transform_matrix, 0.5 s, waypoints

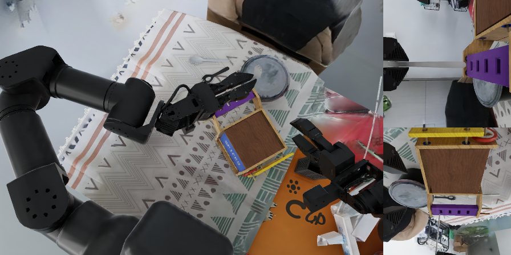R 452 -152 239, 40 65 -65, 34 55 76, 56. L 485 27 308, 82 -52 -22, 54 84 0, 9. Camera 164 18 1035, 19 11 -98, 49 -87 0
right matrix: -0.851 0.337 0.402 0.452 0.525 0.551 0.649 -0.152 -0.003 0.763 -0.646 0.239; gripper: 0.056
left matrix: -0.186 0.536 0.823 0.485 0.122 0.844 -0.522 0.027 -0.975 0.004 -0.223 0.308; gripper: 0.009

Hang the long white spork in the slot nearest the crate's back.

right matrix: -0.851 0.337 0.402 0.451 0.524 0.551 0.649 -0.152 -0.003 0.763 -0.646 0.239; gripper: 0.057
left matrix: -0.189 0.535 0.824 0.486 0.122 0.845 -0.520 0.028 -0.974 0.003 -0.225 0.294; gripper: 0.000
